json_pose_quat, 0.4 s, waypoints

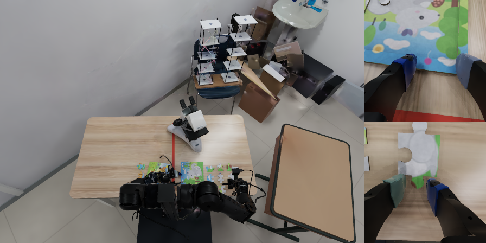R 165 -379 15, 35 1 -94, 3 -100 0, 23. L 191 -51 16, 10 -87 -47, -99 -12 0, 40. Camera -155 -47 1329, 51 -1 -86, 0 -100 1
{"right": {"position": [0.165, -0.379, 0.015], "rotation": [0.001, -0.984, -0.013, -0.176], "gripper": 0.023}, "left": {"position": [0.191, -0.051, 0.016], "rotation": [0.340, 0.641, -0.571, 0.384], "gripper": 0.040}}

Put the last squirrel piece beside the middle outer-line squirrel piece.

{"right": {"position": [0.166, -0.374, 0.026], "rotation": [0.004, -0.984, -0.034, -0.174], "gripper": 0.021}, "left": {"position": [0.181, -0.033, -0.005], "rotation": [0.316, 0.654, -0.592, 0.350]}}
